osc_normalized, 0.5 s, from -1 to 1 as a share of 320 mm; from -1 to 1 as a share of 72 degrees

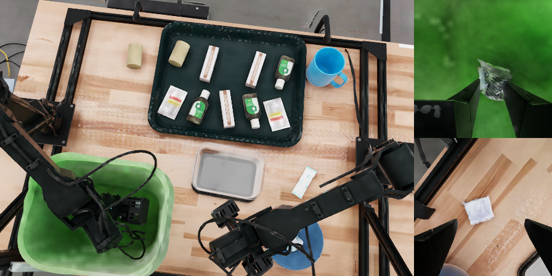R -253 -82 69, -18 21 -96, 77 63 0, 80. L -206 195 69, 2 -30 -95, 0 95 -30, 25. Camera -222 -1 953, 25 2 -97, 12 -99 1

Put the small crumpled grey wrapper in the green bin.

[-0.041, -0.014, -0.052, -0.029, -0.013, 0.041, -1.00, 0.000, 0.000, 0.000, 0.000, 0.000, 0.000, 1.00]
